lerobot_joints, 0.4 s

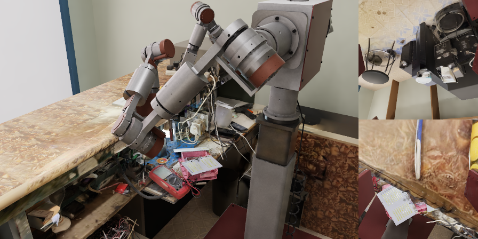R joints 157 -114 -123 -79 21 122 25, 428 62 399, 32 17 -93, 48 -88 1, 69. L joints -127 -70 148 -119 -72 140 -52, 303 374 303, -37 32 -87, -62 -78 -3, 84. Camera -296 1150 824, 50 -76 -42, -83 -55 0
{"right_j1.pos": 157.3, "right_j2.pos": -114.0, "right_j3.pos": -122.6, "right_j4.pos": -79.0, "right_j5.pos": 21.1, "right_j6.pos": 122.4, "right_j7.pos": 24.6, "right_grip.pos": 83, "left_j1.pos": -127.1, "left_j2.pos": -70.3, "left_j3.pos": 147.5, "left_j4.pos": -119.4, "left_j5.pos": -71.6, "left_j6.pos": 139.5, "left_j7.pos": -52.0, "left_grip.pos": 100}

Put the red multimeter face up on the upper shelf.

{"right_j1.pos": 157.3, "right_j2.pos": -114.0, "right_j3.pos": -122.6, "right_j4.pos": -79.0, "right_j5.pos": 21.1, "right_j6.pos": 122.4, "right_j7.pos": 24.5, "right_grip.pos": 84, "left_j1.pos": -124.4, "left_j2.pos": -71.0, "left_j3.pos": 150.3, "left_j4.pos": -120.1, "left_j5.pos": -70.3, "left_j6.pos": 139.5, "left_j7.pos": -53.7, "left_grip.pos": 100}
